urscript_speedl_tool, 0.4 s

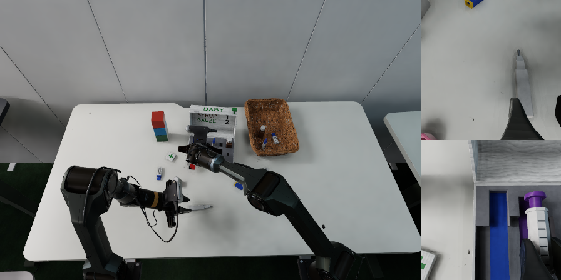R -25 896 544, 4 81 58, 100 1 -9, 17. L -76 912 315, 74 67 9, 12 0 -99, 34. Camera 963, 1 84 55, 100 -1 0

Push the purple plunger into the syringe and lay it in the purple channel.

speedl(in_tool([-0.004, 0.002, 0.017, -0.02, 0.03, 0.01]), a=5) # right
rq_move(254) # right
speedl(in_tool([0.000, 0.000, 0.000, 0.00, 0.00, 0.00]), a=5) # left
rq_move(163) # left
